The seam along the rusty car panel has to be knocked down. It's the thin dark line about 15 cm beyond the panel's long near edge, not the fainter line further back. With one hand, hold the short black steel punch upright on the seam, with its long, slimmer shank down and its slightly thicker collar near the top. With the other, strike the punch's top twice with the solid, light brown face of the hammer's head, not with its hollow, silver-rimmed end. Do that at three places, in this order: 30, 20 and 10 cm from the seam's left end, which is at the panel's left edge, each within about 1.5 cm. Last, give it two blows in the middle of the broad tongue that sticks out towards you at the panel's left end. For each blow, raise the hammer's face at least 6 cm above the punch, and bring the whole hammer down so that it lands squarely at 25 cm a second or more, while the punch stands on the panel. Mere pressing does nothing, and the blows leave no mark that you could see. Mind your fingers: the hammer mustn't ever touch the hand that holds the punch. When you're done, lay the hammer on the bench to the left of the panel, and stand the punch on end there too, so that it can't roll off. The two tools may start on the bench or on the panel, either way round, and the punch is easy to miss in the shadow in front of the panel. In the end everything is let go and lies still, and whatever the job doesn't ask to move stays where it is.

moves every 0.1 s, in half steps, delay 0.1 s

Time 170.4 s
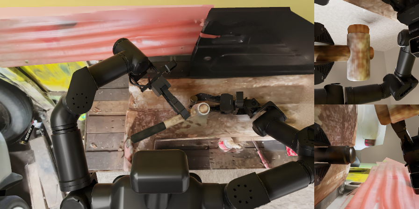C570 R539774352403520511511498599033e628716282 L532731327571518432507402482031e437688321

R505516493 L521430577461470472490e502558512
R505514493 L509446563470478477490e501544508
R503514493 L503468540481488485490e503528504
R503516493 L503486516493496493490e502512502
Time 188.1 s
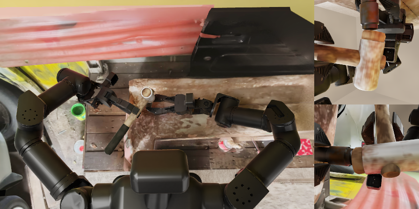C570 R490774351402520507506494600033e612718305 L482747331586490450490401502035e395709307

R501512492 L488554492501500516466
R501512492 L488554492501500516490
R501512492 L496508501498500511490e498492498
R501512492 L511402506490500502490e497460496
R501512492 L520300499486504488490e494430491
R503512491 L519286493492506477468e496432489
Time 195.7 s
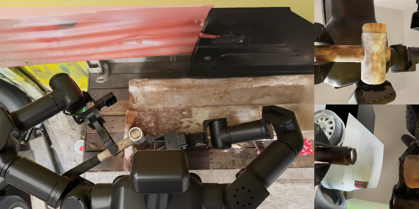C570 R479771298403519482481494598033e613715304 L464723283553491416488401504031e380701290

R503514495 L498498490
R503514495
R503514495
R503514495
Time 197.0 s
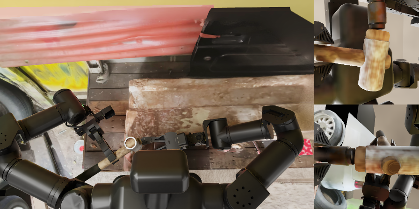C570 R479771298403519482481494598033e613715304 L462743284559487420488401508032e378710288

R503514495 L487570486499498516469
R501514496 L493536497504500511461
R501514496 L494528499504500510460
R501514496 L494528499506500509460
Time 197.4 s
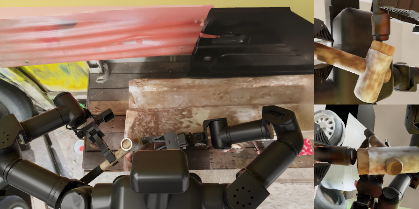C570 R479771298403519482481494598033e613715304 L461748282560486421491401510041e378711287

R501514496 L494528499506500509460
R501512496 L494528499504500510490
R501512496 L494528499504500510490
R501514496 L500490502505502505490e500492498
R501514496 L511408504510506498490e497472494
R503514495 L513336492512512488490e494454489
R504514497 L507346481510514486466e494458489
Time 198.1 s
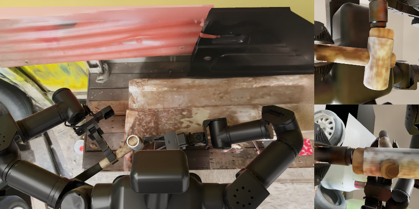C570 R479771298403519482481494598033e613715304 L462732283557488419490401507031e377708287

R504514497 L501430482507508495470e497480492
R504514497 L499486492504502499470
R504514497 L498500498500500500470
R504514497
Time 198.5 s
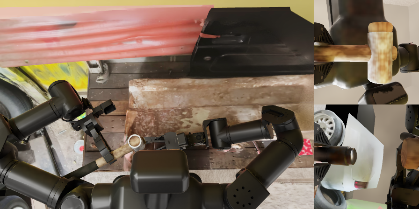C570 R479771298403519482481494598033e613715304 L462723280554489416487401504030e377705286

R504514497
R504514497
R504514497
R504514497
R504514497
R504514497 L495556507497492505490e497518496
R504514497 L483668505493482517490e491552485
R504514497 L472704493490480524490e490560479
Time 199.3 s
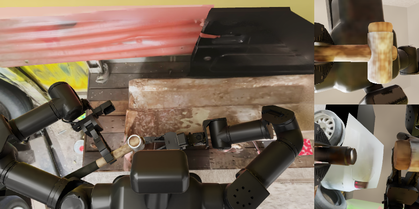C570 R479771298403519482481494598033e613715304 L461737282559492419491400503030e376707285

R504514497 L481612485488490514490e494534487
R504514497 L490554492500498512467
R503512495 L496530499504500510462
R503512495 L496530499504500510462
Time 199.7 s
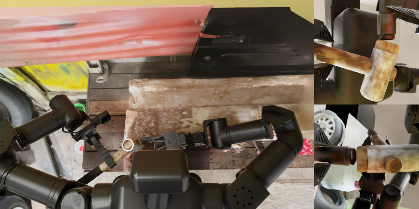C570 R479771298403519482481494598033e613715304 L459747280562488423493401510039e375712283

R504514497 L496530499504500510462
R504514497 L496528499506500509490
R503512495 L496528499506500509490
R503512495 L496528499504500510490
R504514497 L496528499504500510490
R504514497 L505478507507504503490e503488508
R503512495 L518382513511512492490e509460519
R503512495 L523342506511518484490e512450520
R504514497 L512406498508512490470e508470513
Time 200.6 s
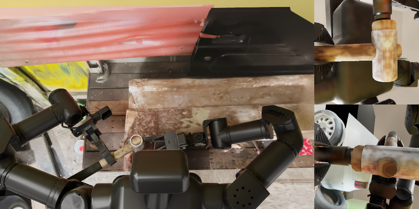C570 R479771298403519482481494598033e613715304 L462729282557488419488401507031e376709284

R504514497 L503482495504504499470
R504514497 L500504498500500502470
R504514497
R504514497
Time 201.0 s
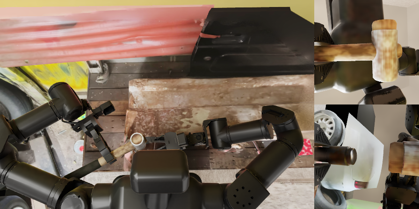C570 R479771298403519482481494598033e613715304 L462727281555489418489401505031e377706285

R504514497
R504514497
R504514497
R504514497
R504514497 L499508506504500499490e500500502
R504514497 L497532521514498500490e500498502
R504514497 L491560540528494499490e500494500
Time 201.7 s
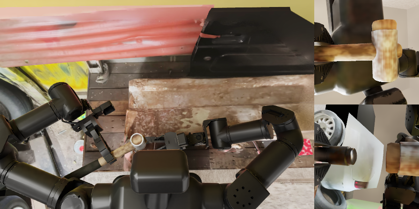C570 R479771298403519482481494598033e613715304 L462730282556493417489401500031e376706285

R504514497 L477586557541492503490e500492498
R504514497 L461604570550496506490e500490498
R504514497 L444612577552500507490e500490500
R504514497 L428610575551506512490e500488500
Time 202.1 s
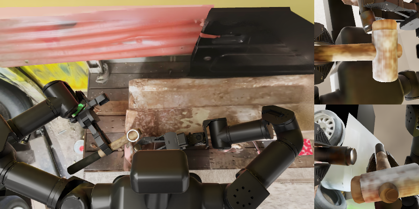C570 R479771298403519482481494598033e613715304 L454751295557524421492406466031e376704285

R504514497 L415602570549510514490e500488498
R504514497 L411588560543514515490e500488498
R504514497 L413572549535514514490e500490498
R504514497 L427552537526514512490e500492500
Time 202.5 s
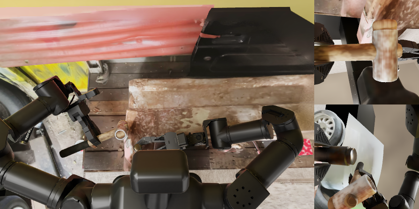C570 R479771298403519482481494598033e613715304 L436771307546553428496421439031e376702284

R504514497 L453528522516508509490e500494500
R504514497 L483508509505504505490e500496502
R504514497 L497500505
R504514497
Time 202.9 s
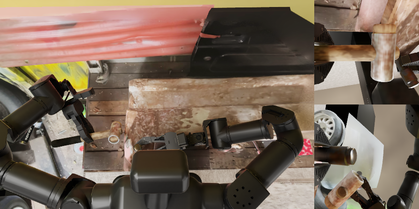C570 R479771298403519482481494598033e613715304 L430774310541559430497425434030e376702284

R504514497 L499498504
R504514497
R504514497
R504514497
R504514497
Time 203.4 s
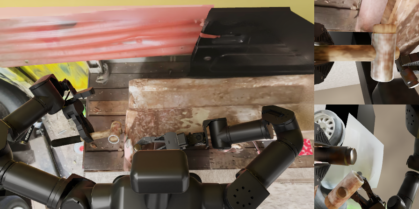C570 R479771298403519482481494598033e613715304 L430774310540559430497425434030e376702285

R504514497
R504514497 L498506502504502501490e500500500
R504514497 L489524508513510504490e500500502
R504514497 L481548518524520508490e505500507
R504514497 L472568527532528511490e509498515
R504514497 L465582534539538512490e511498518
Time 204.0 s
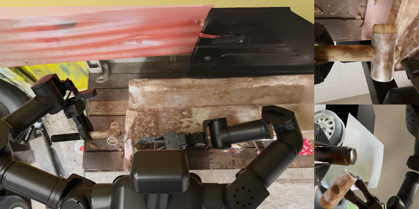C570 R479771298403519482481494598033e613715304 L426783314528572437491436423030e377701286

R504514497 L463586545543548513490e512498520
R504514497 L470584552544556509490e514498524
R504514497 L481580552545564504490e516498524
R504514497 L488576549541568501490e516498524
